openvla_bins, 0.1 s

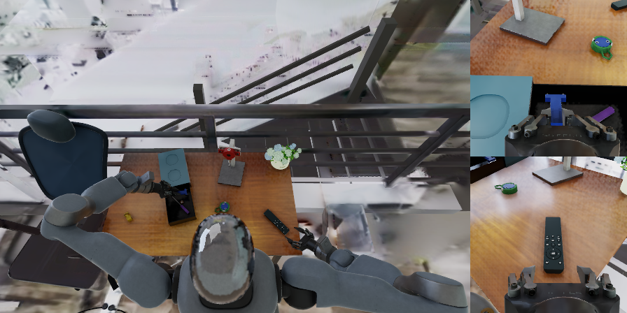R 271 372 1223, -50 -13 86, 74 -57 35, 65. L -297 190 1329, 63 26 73, 27 80 -53, 18. Camera 1268, -1 -55 -84

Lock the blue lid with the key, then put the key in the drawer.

128 128 128 128 128 128 162 128 129 131 128 128 128 0
